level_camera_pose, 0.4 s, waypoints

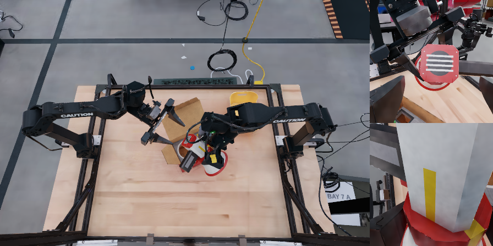R 62 775 222, -46 85 -27, 16 38 91, 67. L -41 713 280, 84 21 -50, -51 -1 -86, 73. Camera 1032, -1 91 41, 100 2 0
R516694305454585473516538591067 L490678320584521450449499414073

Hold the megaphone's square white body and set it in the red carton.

R516693305453584473516538591026 L490678320584521451450499414074
